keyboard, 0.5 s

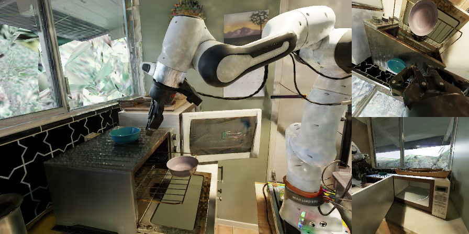R -92 169 560, -38 90 21, 14 28 -95, 27. Camera 499, -1 23 97, 100 4 0

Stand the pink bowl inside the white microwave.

> d59 f65 s20 i2 e12 j25 z4
